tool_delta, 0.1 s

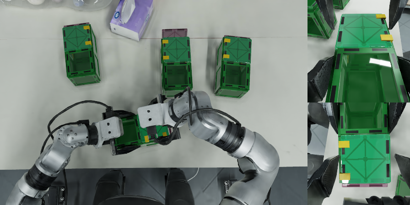R 0 763 128, -51 85 -11, -20 0 98, 81. L -52 784 113, 86 48 17, 19 0 -98, 81. Camera 860, 0 97 24, 100 0 0

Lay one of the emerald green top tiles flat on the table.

R496500503500499501480 L488498500501497494485
